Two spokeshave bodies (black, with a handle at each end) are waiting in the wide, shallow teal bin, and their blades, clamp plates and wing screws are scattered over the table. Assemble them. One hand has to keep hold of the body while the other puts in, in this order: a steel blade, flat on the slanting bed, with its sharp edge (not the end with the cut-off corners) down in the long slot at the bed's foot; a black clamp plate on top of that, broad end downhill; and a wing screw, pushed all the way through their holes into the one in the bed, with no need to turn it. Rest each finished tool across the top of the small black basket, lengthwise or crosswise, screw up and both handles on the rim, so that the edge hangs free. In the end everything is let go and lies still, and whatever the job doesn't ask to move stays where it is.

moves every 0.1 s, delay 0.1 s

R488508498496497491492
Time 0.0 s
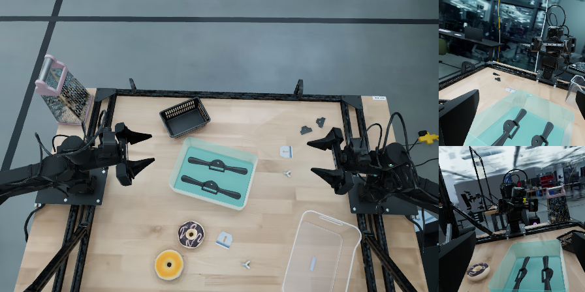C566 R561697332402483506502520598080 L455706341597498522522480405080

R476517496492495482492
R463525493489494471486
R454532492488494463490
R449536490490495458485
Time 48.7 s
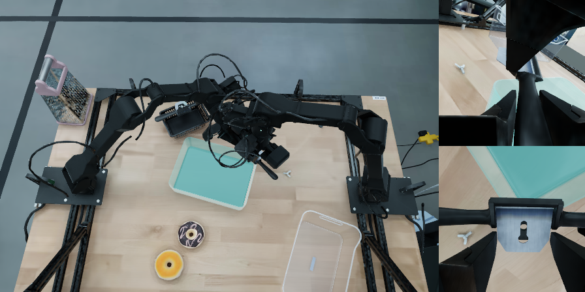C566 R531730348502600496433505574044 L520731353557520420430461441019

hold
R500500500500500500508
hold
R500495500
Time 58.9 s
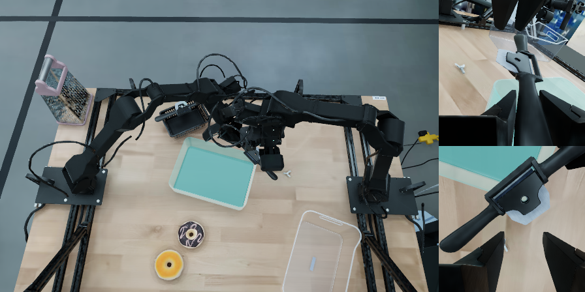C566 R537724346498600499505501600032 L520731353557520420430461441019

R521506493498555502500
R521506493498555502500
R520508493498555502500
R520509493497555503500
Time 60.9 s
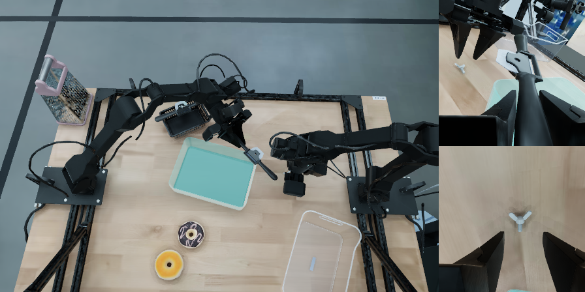C566 R558750340490599510484508402032 L520731353557520420430461441019

hold
hold
R503503500500499500500
R505507501499498500500
R506509502500497499500
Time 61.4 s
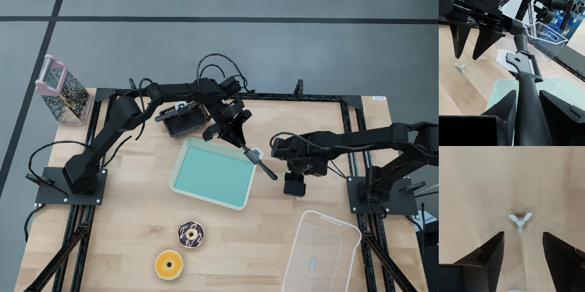C566 R559750340490599510484508402032 L520731353557520420430461441019

R505509502500496500500
R503509500
R502510500
R500508500
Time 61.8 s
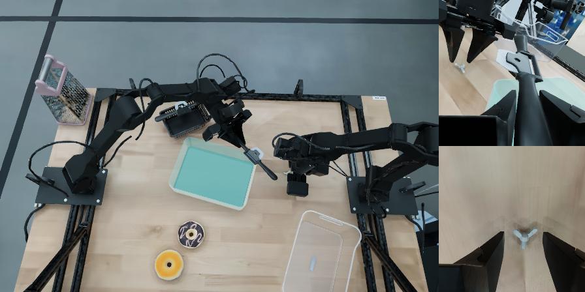C566 R561754340489599509488508401032 L520731353557520420430461441019

R500507500
R500504499500500499490
R500502499500500499490
R499500500500500500488
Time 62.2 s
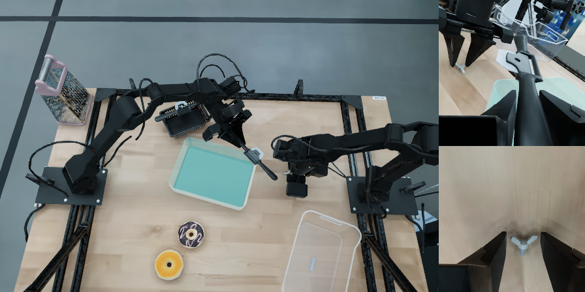C566 R561756340489599509488508401025 L520731353557520420430461441019

R500500500500500500493
R500500500500500500493
R500500500500500500493
R500496500500500500493
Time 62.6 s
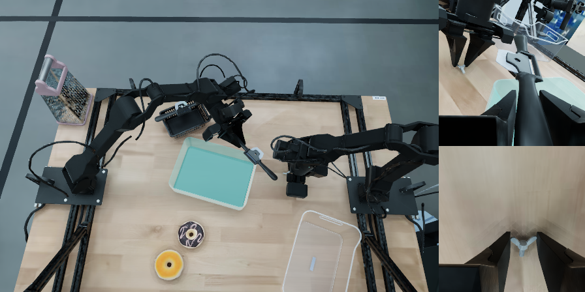C566 R561756340490599509488508401021 L520731353557520420430461441019

R500492500500500500504
R499480500501482507500
R498472500502465513500
R491469501507453517490
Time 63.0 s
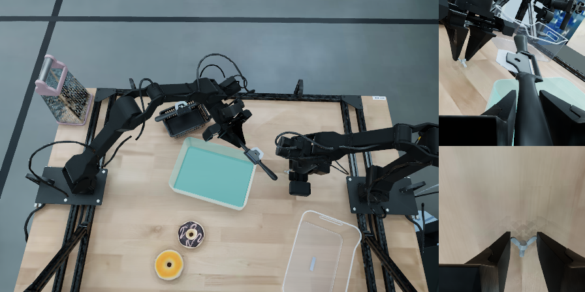C566 R561751340483598508501508400021 L520731353557520420430461441019

R485469502511451519504
R481470504516452519500
R480471505520453520500
R479473504524455520500
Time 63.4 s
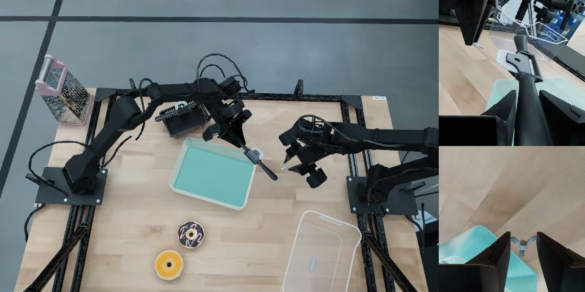C566 R554739341455589500559529424021 L520731353557520420430461441019

R480475505527457520500
R479475504530459520500
R480476505532462520500
R480476505535464520500
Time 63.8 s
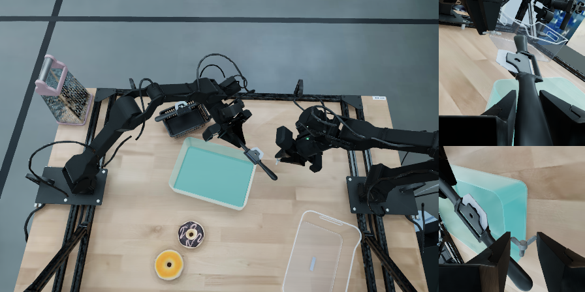C566 R545729343433574496574566484021 L520731353557520420430461441019

R481477505537465521500
R480477505539467521500
R480479505541469520500
R479481504542472520500
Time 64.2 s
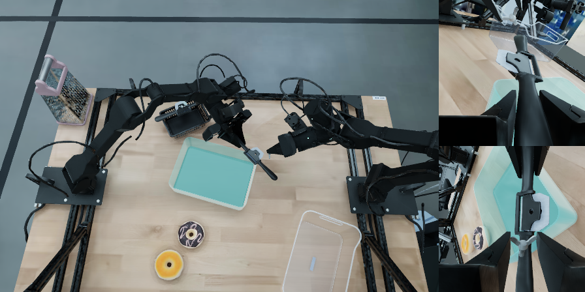C566 R537720345417555491543574552021 L520731353557520420430461441019

R478483504543473521500
R484498504541477520500
R491511502539481518500
R497518500534485515500
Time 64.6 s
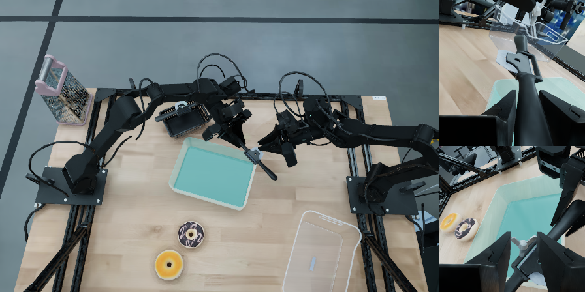C566 R529717347408537485499536593021 L520731353557520420430461441019

R499516500529488514500
R500510500516494508500
R500503500505498503500
hold
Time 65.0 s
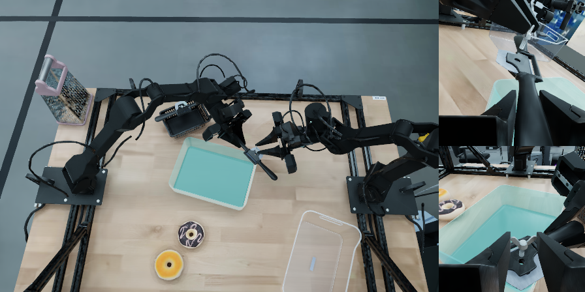C566 R529721347405527482482503598021 L520731353557520420430461441019

hold
hold
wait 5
R499503500502500500500
R498505500
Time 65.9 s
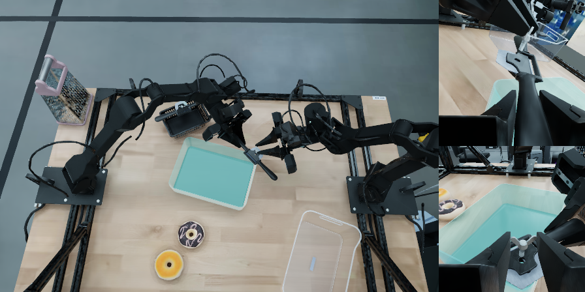C566 R529722347406527482482504598021 L520731353557520420430461441019

R499506499
R500506499
R500504500
hold
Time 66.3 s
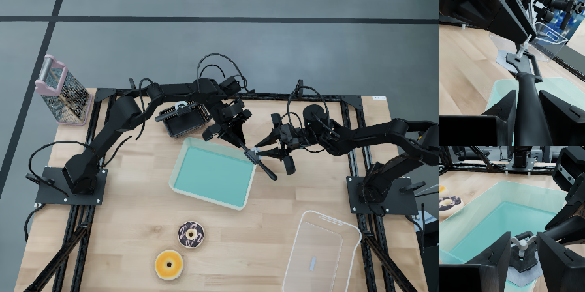C566 R529724347406528482482502598021 L520731353557520420430461441019

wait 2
R500501500
R500503500
R500503501
R500504500
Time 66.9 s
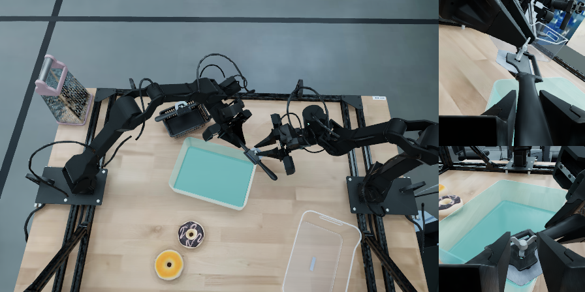C566 R528724347406528482482502598021 L520731353557520420430461441019

R500505500
R499506500
R500503500
hold
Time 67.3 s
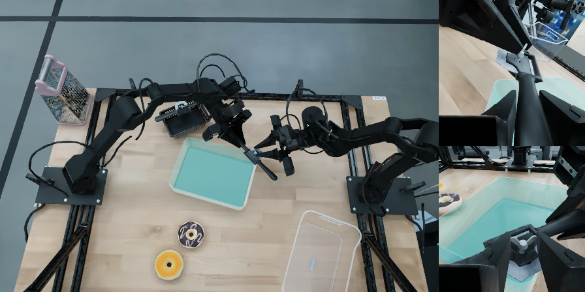C566 R528726347406528482482502598021 L520731353557520420430461441019

hold
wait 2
R500502500
R500505500
R500504500500500500514
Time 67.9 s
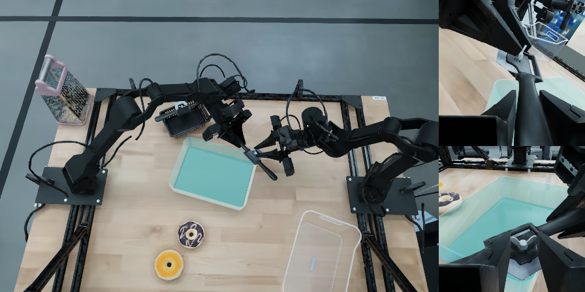C566 R528727347406528482482502598021 L520731353557520420430461441019

R500502499
R500501500500500500506
hold
R509492501
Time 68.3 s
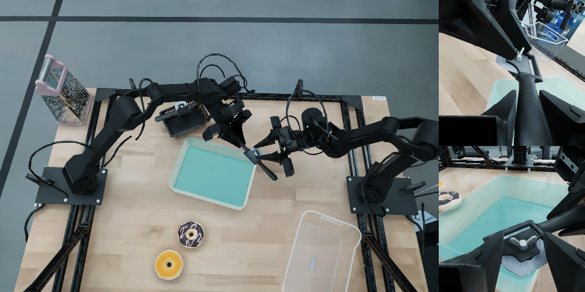C566 R529728347405528482482502598032 L520731353557520420430461441019

R519484503
R524471504 L492502505503490501490
R514480502 L488501505503486500490
R514475502 L480501510505476499490
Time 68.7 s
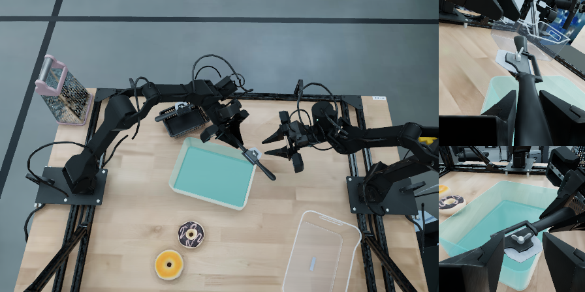C566 R535721348405528482483503598031 L518731354562522424434461435019

R510483501 L468500515510463499490
R504490501 L456502519513451500490
L453501523513447500490
L452501523515448500490
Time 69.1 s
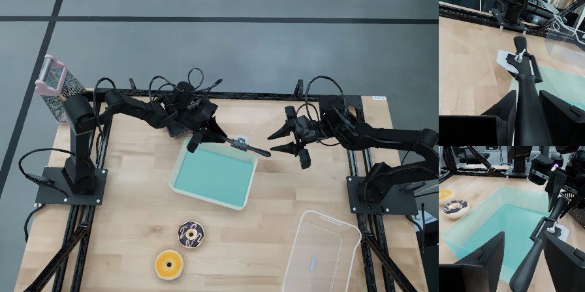C566 R538715348405527482482503598031 L505731360591530470478473406019

L450503522513450501490
L449502522513451500490
L447503522508469500490
L446502521503488499490
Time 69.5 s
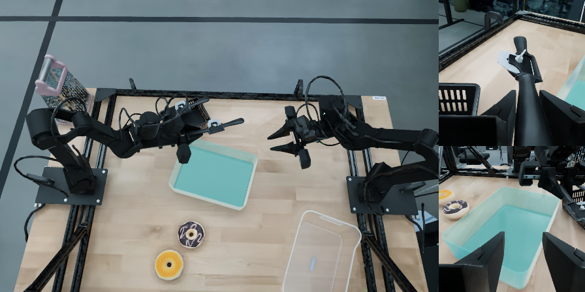C566 R538715348405527482482502598031 L482732370585531542546493412019

L452503518
L458504513
L470506510
L480509507
